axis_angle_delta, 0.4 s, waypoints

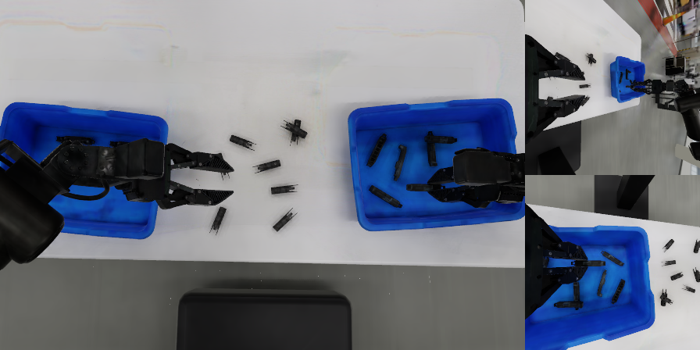R 397 -327 64, -1 34 -94, 100 0 -1, 14. L 387 72 170, 1 -79 -61, -100 -1 0, 32. Camera 300 8 851, 14 0 -99, 2 -100 0

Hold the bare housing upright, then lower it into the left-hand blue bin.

right position: -0.2 5.6 3.5; rotation: -0.06 -0.89 0.44 0.2; gripper: 0.0
left position: 0.0 -0.5 -0.1; rotation: -0.10 0.41 0.90 0.1; gripper: 3.2
